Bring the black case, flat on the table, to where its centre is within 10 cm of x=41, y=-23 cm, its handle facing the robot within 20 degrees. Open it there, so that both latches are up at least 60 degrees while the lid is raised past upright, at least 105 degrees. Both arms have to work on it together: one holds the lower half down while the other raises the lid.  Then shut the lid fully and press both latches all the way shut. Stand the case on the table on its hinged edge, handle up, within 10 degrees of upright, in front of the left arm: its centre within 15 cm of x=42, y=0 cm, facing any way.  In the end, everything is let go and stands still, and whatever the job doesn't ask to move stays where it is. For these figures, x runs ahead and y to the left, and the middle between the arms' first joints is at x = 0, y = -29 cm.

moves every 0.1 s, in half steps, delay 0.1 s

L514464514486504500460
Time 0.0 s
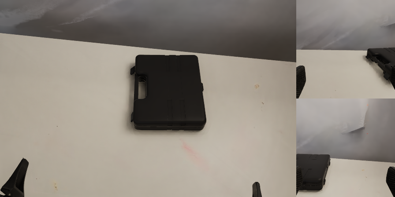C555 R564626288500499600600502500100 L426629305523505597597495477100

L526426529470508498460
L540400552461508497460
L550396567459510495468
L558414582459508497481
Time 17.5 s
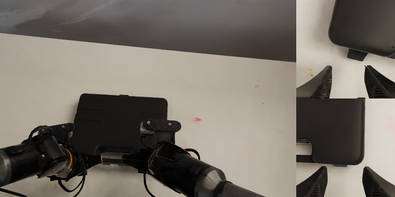C555 R505663312492592538599511493041 L452673313496597525599500515037

R491536493495502489500 L514500512512530503500
R493532495495502489500 L513500511510528503500
R494526497495502491500 L513500511508524503500
R496520498497502490500 L513500511508522503500
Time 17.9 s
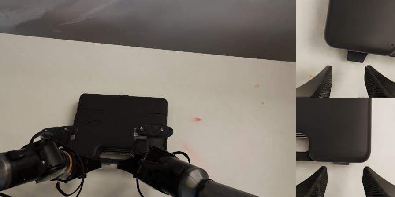C555 R503669311497594535599507492041 L452674313497596528600501507037

R496518496497500492500 L513498509506522501500
R498516496497500492500 L513498509506520501500
R496516498497500492500 L513498509506520501500
R496516498499500492500 L511498509506520501500
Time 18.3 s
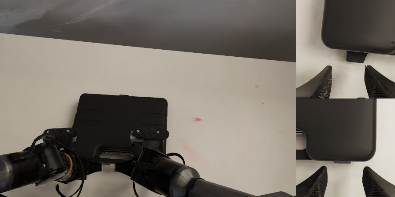C555 R502672311500594533600504491041 L452675313498596529600501503037

R498510498 L511496509506518501500
L513492511506516501500
L513492511506514501500
L513490509504514502500
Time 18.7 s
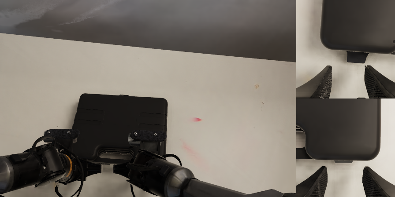C555 R501674310501595532600502491041 L452676313498595530600502500037

L513490509504512500500
L511492509504510500500
L511492509504508498500
L509492507
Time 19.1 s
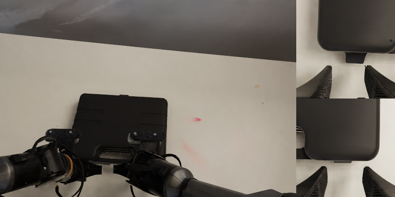C555 R502674310502595533600501491041 L452676314498595531600503496037

L504494504
L502496502
hold
hold
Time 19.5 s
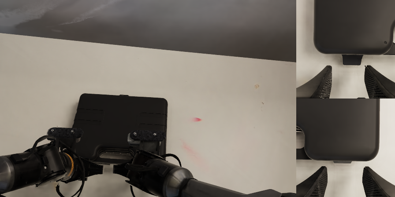C555 R502674310503594533600500491041 L453675314499595532600503494037

R496512502 L504508502504500500507
R492522503502502500500 L506520503506500499507
R492520503 L504520504
R492520503 L498528498
R493520505502500504500 L493530495500500504500
